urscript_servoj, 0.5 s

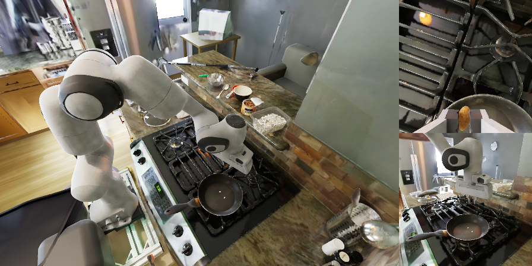R joints -20 6 0 -137 7 145 -1, 476 -166 182, 5 6 -100, 35 -94 -3, 10. Camera 109 -512 872, 38 60 -71, 85 -53 0
servoj([-0.3432, 0.0975, -0.0035, -2.3988, 0.1263, 2.5245, -0.0158])
rq_move(223)

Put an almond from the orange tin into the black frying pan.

servoj([-0.4086, 0.1511, -0.0864, -2.5737, 0.0342, 2.7242, 0.0845])
rq_move(231)
